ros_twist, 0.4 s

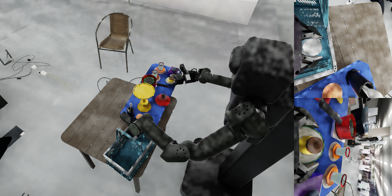R 495 -334 155, 91 18 -37, 20 -98 1, 95. L 570 242 126, 35 -15 -92, -38 -93 1, 52. Camera 228 750 1192, 26 -60 -75, -92 -39 0

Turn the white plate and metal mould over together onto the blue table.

right_twist: {linear: {x: -0.001, y: -0.001, z: -0.005}, angular: {x: 0.00, y: 0.00, z: 0.00}}
right_gripper: {position: 0.054}
left_twist: {linear: {x: 0.009, y: -0.002, z: -0.082}, angular: {x: 0.00, y: 0.00, z: -0.01}}
left_gripper: {position: 0.011}
